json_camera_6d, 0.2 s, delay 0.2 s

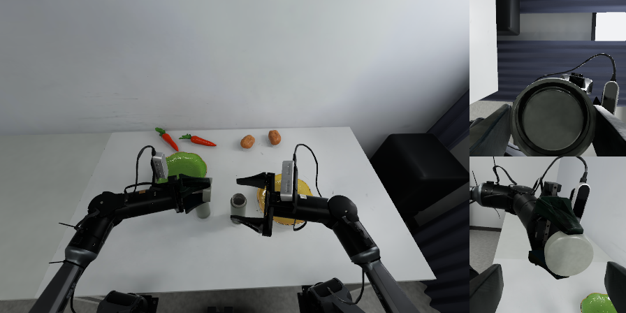R 9 98 490, -99 -11 10, 14 -86 48, 81. L -73 83 525, 96 -16 24, 9 -64 -76, 60. Camera 854, 0 -64 -77
{"right": {"position": [0.009, 0.098, 0.490], "rotation": [-0.036, -0.493, -0.869, 0.144, -0.863, 0.484], "gripper": 0.081}, "left": {"position": [-0.073, 0.083, 0.525], "rotation": [-0.273, -0.754, 0.598, 0.089, -0.638, -0.765], "gripper": 0.060}}

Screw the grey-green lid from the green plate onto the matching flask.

{"right": {"position": [0.009, 0.098, 0.491], "rotation": [-0.032, -0.496, -0.868, 0.146, -0.861, 0.487], "gripper": 0.082}, "left": {"position": [-0.063, 0.089, 0.505], "rotation": [-0.198, -0.753, 0.628, 0.036, -0.646, -0.763], "gripper": 0.019}}
